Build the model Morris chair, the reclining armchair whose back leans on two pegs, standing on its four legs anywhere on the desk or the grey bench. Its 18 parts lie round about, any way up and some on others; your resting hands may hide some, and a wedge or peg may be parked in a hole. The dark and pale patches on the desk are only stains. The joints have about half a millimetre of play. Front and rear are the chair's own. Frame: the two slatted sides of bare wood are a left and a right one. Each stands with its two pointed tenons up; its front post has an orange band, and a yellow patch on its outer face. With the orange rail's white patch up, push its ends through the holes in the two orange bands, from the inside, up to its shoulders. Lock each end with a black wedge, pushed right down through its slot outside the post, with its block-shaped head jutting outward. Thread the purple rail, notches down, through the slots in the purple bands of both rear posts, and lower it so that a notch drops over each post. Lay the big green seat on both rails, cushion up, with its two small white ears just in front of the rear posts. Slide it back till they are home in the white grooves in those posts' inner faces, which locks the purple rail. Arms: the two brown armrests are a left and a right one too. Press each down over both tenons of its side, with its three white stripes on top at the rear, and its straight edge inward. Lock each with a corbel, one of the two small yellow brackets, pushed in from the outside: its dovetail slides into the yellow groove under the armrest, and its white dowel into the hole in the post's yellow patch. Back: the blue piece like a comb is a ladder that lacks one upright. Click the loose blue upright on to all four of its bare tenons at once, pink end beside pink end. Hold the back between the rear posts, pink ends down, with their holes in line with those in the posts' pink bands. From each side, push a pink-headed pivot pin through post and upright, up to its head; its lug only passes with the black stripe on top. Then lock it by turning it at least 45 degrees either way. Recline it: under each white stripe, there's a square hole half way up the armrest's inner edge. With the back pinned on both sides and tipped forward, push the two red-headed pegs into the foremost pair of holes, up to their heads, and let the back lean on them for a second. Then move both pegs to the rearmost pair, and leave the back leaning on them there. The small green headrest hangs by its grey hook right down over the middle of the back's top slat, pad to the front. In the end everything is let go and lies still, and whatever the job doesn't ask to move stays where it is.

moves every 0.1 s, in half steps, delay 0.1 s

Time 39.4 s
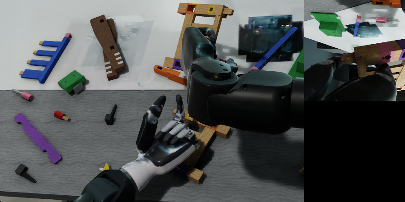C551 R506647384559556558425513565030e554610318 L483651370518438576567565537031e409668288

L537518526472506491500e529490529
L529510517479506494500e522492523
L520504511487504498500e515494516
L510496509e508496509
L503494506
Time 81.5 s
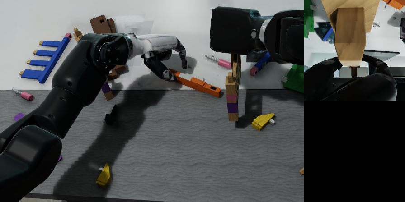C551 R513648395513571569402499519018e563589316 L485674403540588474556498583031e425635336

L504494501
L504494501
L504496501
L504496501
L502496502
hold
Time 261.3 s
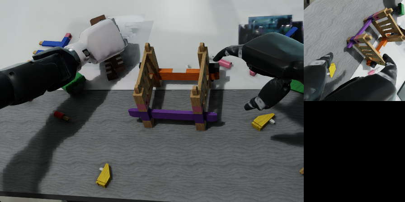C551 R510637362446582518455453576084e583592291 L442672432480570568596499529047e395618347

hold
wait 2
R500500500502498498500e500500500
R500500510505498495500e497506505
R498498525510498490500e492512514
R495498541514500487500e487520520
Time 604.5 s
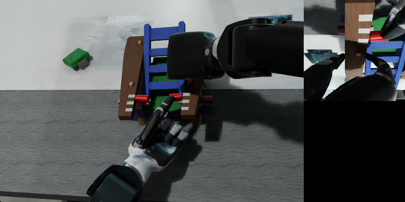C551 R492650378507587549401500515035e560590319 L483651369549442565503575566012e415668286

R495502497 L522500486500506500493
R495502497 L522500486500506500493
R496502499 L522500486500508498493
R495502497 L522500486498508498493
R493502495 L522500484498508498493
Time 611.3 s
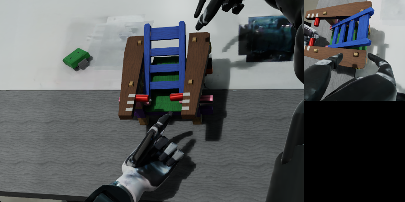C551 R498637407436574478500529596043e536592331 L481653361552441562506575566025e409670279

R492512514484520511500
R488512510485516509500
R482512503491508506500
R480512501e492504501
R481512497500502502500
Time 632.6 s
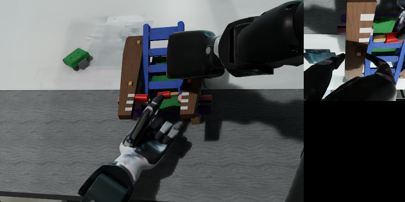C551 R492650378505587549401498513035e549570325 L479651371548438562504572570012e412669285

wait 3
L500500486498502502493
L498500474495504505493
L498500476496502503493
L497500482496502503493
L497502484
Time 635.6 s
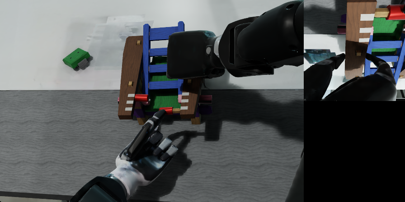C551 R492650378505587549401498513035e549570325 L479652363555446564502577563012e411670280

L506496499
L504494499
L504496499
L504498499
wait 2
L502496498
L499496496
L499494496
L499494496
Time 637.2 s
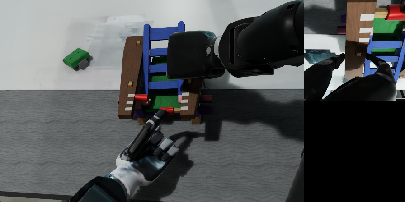C551 R492650378505587549401498513035e549570325 L480651362555446564503577563012e411670280

hold
L502500500
L506500497500502500493
L510500496500506500493
L510500496500506500493
L511500496500502500493
L513502494
L515500495
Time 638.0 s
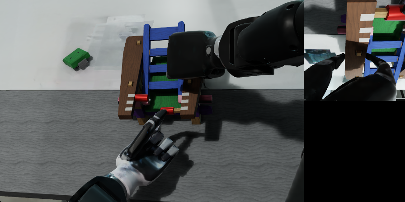C551 R492650378505587549401498513035e549570325 L480651362555446564503577563012e411670280

L515498495500508500493
L515500493500506500493
L517500493500500500493
L517500495500504500493
L517498495500508498493
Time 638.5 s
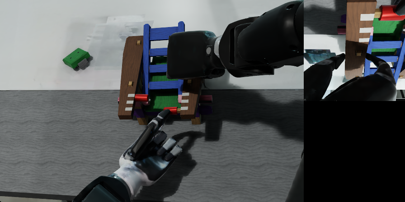C551 R492650378505587549401498513035e549570325 L482651362555446563503577563012e412670280

L517500495500506500493
L519500493500500500493
L517500493
L513500494
L511500494
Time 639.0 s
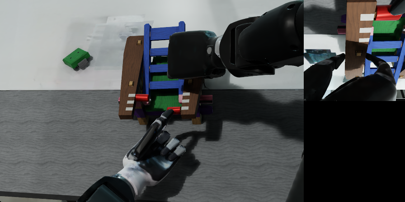C551 R492650378505587549401498513035e549570324 L483651362555446564503577563012e414669280

L509500494
L509500494
L509500494
L509500494
L507500495
L510500496
L510502496
L510502498
L512500498500504500493
L510500496
L510500496
L510500496
L510500496
L510500496
L508500497
L508500497
L510500496
L504500499
R500498500 L500500500500500500493
R500500500500500500521 L500500500500500500524
R500500502500500500521 L502500500500500500524
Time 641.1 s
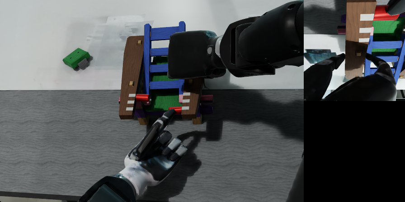C551 R492650378505587549401498513035e549570324 L484651362555446563503577563013e414669280

R500500502500500500517 L500502500500500500513
R500498500500500500505 L489504508
L487504508
L491504506
L493504505
R499484492 L477510484502498502500
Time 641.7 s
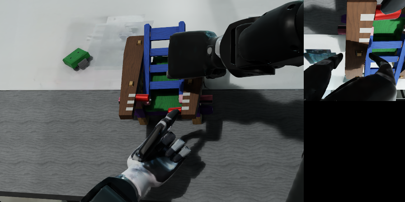C551 R492650378505587549401498513046e549570324 L485650361556445562505577563025e414669279

R497468484500502502500 L461518462504500501500
R499462482499504506500 L450508448511500502524
R506464489498506511500 L449492442515502504524
R507470493497506509500 L457484449513502502513
R510476490496508511500 L459480452515502504505
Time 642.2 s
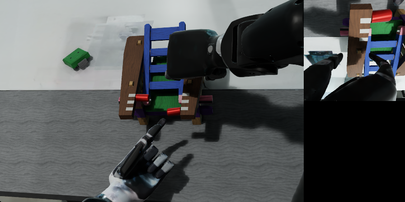C551 R492645374504589546401496515046e552567322 L476649352557440557505571570045e405670272

R508480488494508515500 L457472449519502505500
R512482488493510515500 L457472449519504507500
R513480484491512518482 L457470449522504508500
R516478477490512522482 L457466449524504510500
R517480479489510520492e542508471 L464472457520504509500
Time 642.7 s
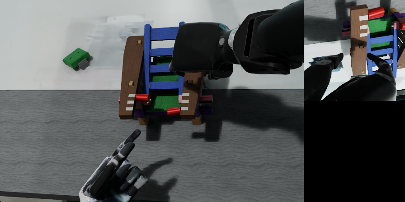C551 R494640370496591541404485523037e557565318 L467640340561434543504557582046e392669265

R520480474488514522500 L467474463524506510500
R519478468485516529500 L467468463531506513500
R520480464483516529500 L469470473531506517500
R520480464483518529500 L476474480532506519500
R514484465483516531500 L484480491534504521500e460486517
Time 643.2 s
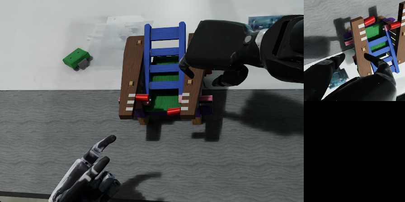C551 R497635363479593530413468537033e567567310 L460632332570433524503536593046e379665264

R512488465481514532500 L489482498534504519500
R509496470479514530500 L495486507532504519500
R506500475481514530500 L498490511532504521500
R500504478481514530500 L500490514534504521500
R499508480478514528500 L501490516534504521500
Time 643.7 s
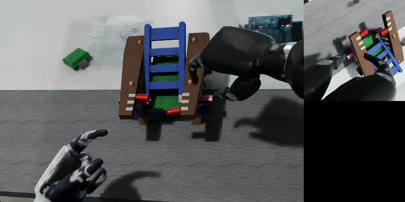C551 R498632356457589518428455553033e574571303 L458629331581442503503510599046e371662270

R497510480476514528500 L503490518534504521500
R494510479477512530500 L503490518534504521500
R494512477479512530500e517542483 L503490518534504521500
R496512478478512528500e517544483 L505488517536504520500
R496514476477512530500 L505488517536504518500
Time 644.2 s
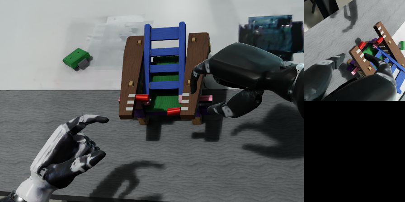C551 R496633352437578508447450568033e577579301 L459627334590458486507482598047e366659282

R494514477477512530500 L505488519534504519500
R494514477474512529500 L505490519534504521500
R494512477476510528500 L505488519534504521500
R492510477479510530500 L503488518534504521500
R492512479477512530500e510552478 L503486518534504521500
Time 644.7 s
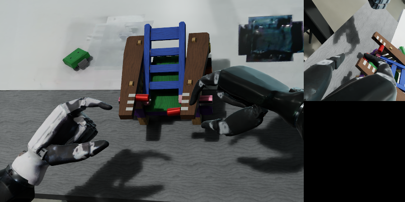C551 R495635347420560501467454582033e579587298 L461625338594480473516458589047e363654293

R492514477475512531500e510556476 L505488517534504521500
R494516475475512531500 L505488519536504520500e497480541
R494516475474510529500 L505486519536506520500e499480539
R490512477477510530500 L503486520534504519500
R490512479477510530500e505560469 L503486518534504519500
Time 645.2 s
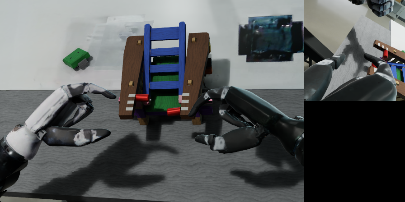C551 R494636343407537500486465592033e581598294 L462624342594505467529438573047e362649303

R490514477475510531500e504566463 L505490517534504521500
R494516477475512531500 L507488517534504521500
R494516475474512529500 L505486517534504521500
R492512477477510530500e497562460 L505486517534504521500
R490510477477510532500e494568454 L505488519534504521500
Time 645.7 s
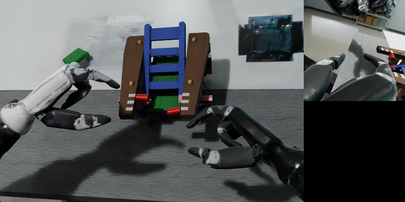C551 R492638339401513504501481598033e581610288 L463622346590531470543426552047e361642313

R492514477475512533500 L507488519534504519500
R490516475475510531500 L507486519534504519500
R490512479475510531500e488564451 L507486517534504521500
R490510479477510532500e484568442 L505486517534504521500
R492514477475512533500 L505486519534504521500
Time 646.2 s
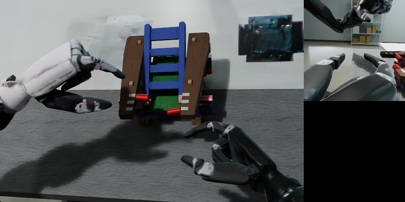C551 R490639335402488512512501599033e578624278 L465619350582553479557423529047e361633322

R492516479475512531500 L505486519534502521500
R491510481477510532500 L507486519534502521500
R491510483477510532500e467562439 L507486517534502521500e500446535
R489512486477512532500 L505486515534504521500e498442535
R490514490477512532500 L503486516534504521500
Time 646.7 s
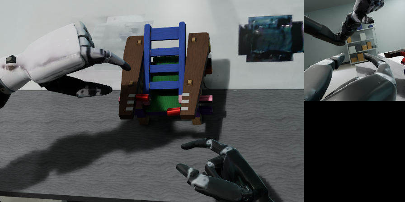C551 R489641331409466525518523596033e573637266 L466618354571570494571430507047e362624330

R487514498477512534500e451560450 L503486516534502521500
R487514504479512534500e443560453 L503492518534500523500
R482518513479512534500 L503498520532500523500e504446526
R479520520479512532500 L506502523530500523500e506442525
R475518533483514533500e421558477 L503512530531498525500
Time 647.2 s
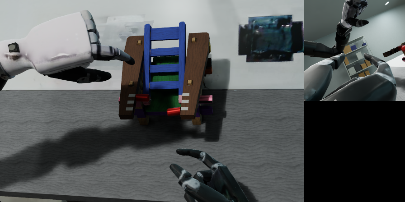C551 R486645333425449541517545588033e561650257 L467617359556581515583445489047e363613336

R475518541483514533500e409560479 L502516534529498526500
R468522552481514534500 L500530535523496529500
R468520560483514531500 L500536535521496529500e516460520
R475510545489508520500 L501526520515498518500e509460515
R476502549493506517500e421530503 L498526523513496516500
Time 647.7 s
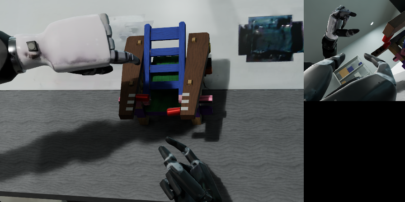C551 R480651343445439557513561578033e543661257 L466625367536587534593468483047e366605340

R478510563489508520500e408532506 L493534528514496520500
R478514563488510522500 L495538527512496522500
R472514560489508518500 L493548528512496524500e518480513
R472508560492506514500e422512528 L491554528515496526500e519478515
R482498548496504511500e429510514 L492540522509496519500
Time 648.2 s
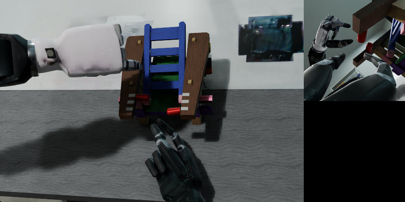C551 R476655357457438566510570571033e527666261 L464634374519587545598487484047e369601343

R485496533497502509500 L496532515506498511500
R488498526 L499532516506498509500
R490498526e463502508 L498534514503498508500e512492508
R492494522500500502500e460502505 L498530511501500506500e509486507
R494498513 L497516509
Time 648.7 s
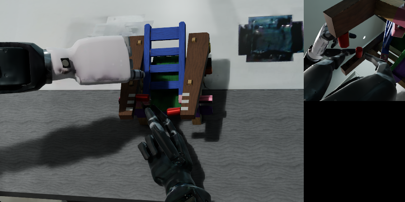C551 R474654365461437568508571570033e516667264 L462643378509587548599497486047e372600344

R493502509 L500508510
R496500511 L502508510
R496498511 L503514508
R494496511e481500505 L503516506e509492505
R494498511e480500503 L501518506500500502500e509490505
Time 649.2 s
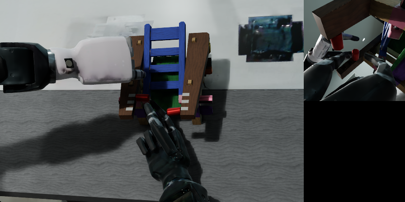C551 R473654368462438568507572569033e513667265 L463645380509587549599498486047e373599345

R496498511 L499514506
R495500507 L503502506
R496498503
R496498501
R496498501
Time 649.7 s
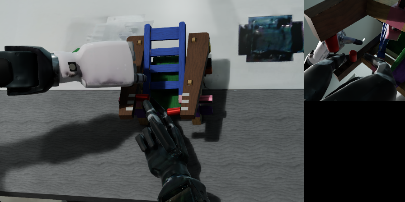C551 R472654369463437569507572569032e511667266 L462648381508587549599499486047e374598345

R496498501
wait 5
L501510506
L502520510
L499518506
L499520504
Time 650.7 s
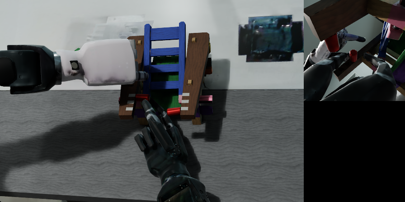C551 R472654369462437568507572569032e511667266 L463648383509586550599499486047e374599346

L499520504
L498518502
R499496504 L498512498
R495492507 L497508496e502490502
R493488509 L497506496e503488504
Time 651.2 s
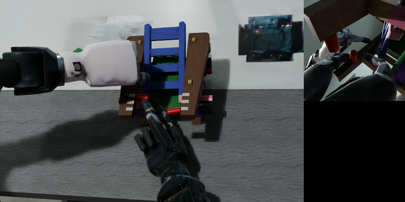C551 R472654370462437568507571570032e511667266 L463651384509586550599498486047e375600346

R493490509498498500500
R493488509 L502496502
R497492507500500500469 L502498500500498498460
R498496502500500500469 L500500500500498500460
R500500500500500500491 L498502498500500500472
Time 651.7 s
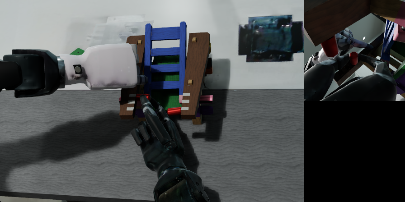C551 R470652371461438568507572569013e510667269 L463652384508586550599499486034e375599346

R500500500498500500491 L500500500500500500471
R500500500498500502491 L502498500500500500471
hold
hold
hold
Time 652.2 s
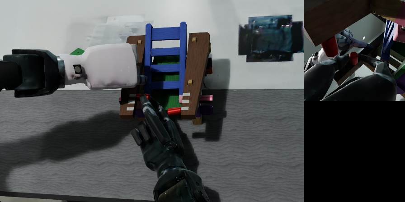C551 R470652371461438568507572569013e510667269 L463652384508586550599499486034e375599346

hold
R504500501
R508500501500502500491
R510502500500504500491
R510500500500506500491
R514500502500502500491
R516498501
R518498501
R520500501500508500491
R522500500500506500491
R524498500500500502491
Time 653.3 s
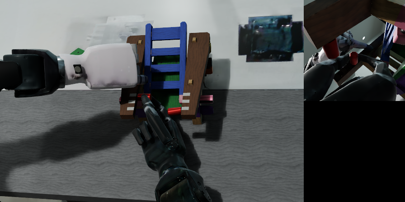C551 R471652371461438568507572569013e511667268 L463652384508586550599499486034e375599346

R522498500500502500491
R522502498500508500491
R516500499500508500491
R516500499
R510502500
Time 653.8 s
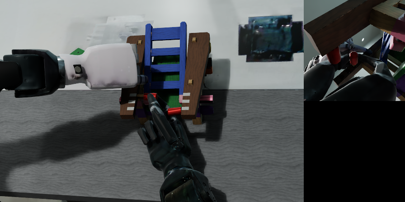C551 R474652371463438569508572569013e512667268 L463652384508586550599499486034e375599346

R508502501
R506502499
R504502499
R504502499
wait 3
R499502484500496498491
R499502472500492498491
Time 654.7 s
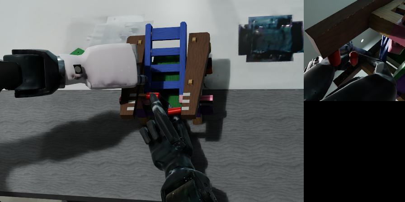C551 R475651371464438570509572569013e512667267 L463652384508586550599499486034e375599346

R499506468499492496491
R497508480497494496491
R495506485
R497502482500494500491
R497504480500494500491
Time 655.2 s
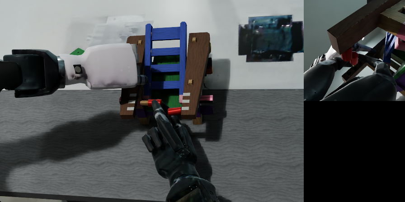C551 R476651366461439569508572569013e515667263 L463652384508586550599499486034e375599346

R497504482500494498491
R495504485
R493502493
R489502498
R488500500
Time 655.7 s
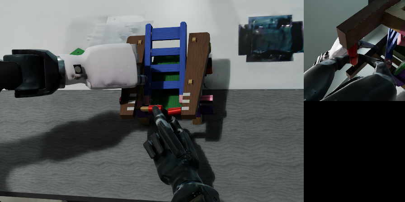C551 R476652363459439568508572569013e516668261 L463652384508586550599499486034e375599346

R488500500
R490498500
R490498500
R492500499
R492500499
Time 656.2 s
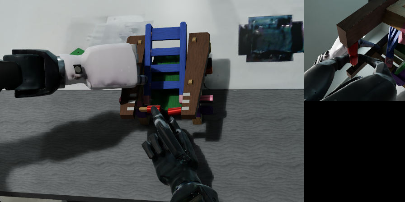C551 R476652363459439568507572569013e516668261 L463652384508586550599499486034e375599346

R494500499
R494500499
R494500501
R496500501
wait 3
R498500498501502496491
R497502496503504493491
R496502499
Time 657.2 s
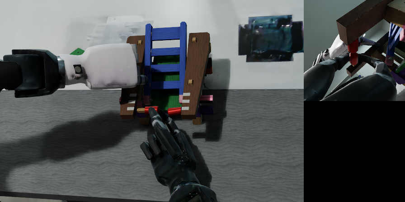C551 R474652363457439567508571570013e516668261 L463652384508586550599499486034e375599346

R496500501
hold
hold
R504502501
R506502501
